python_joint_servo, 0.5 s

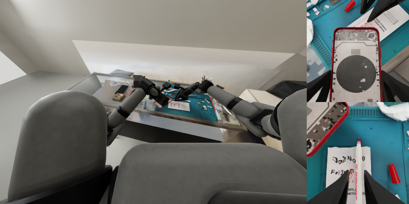R joints -30 41 -31 -95 3 29 -64, 571 -128 57, 12 57 -81, 98 -22 -1, 22. L joints -19 23 -32 -124 23 79 -11, 508 -14 102, 37 -45 -81, -77 -64 1, 70. Torso joints 608. Base. Camera 63 59 544, 70 0 -71, 0 -100 0
right.servo_j([-0.523, 0.712, -0.545, -1.661, 0.046, 0.498, -1.111])
right.gripper.move(0.022)
left.servo_j([-0.325, 0.400, -0.565, -2.172, 0.406, 1.379, -0.186])
left.gripper.move(0.070)
torso.move(0.608)
base.move(0.000, 0.000, 0.000)

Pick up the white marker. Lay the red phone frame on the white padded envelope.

right.servo_j([-0.508, 0.691, -0.545, -1.618, 0.026, 0.463, -1.107])
right.gripper.move(0.032)
left.gripper.move(0.056)
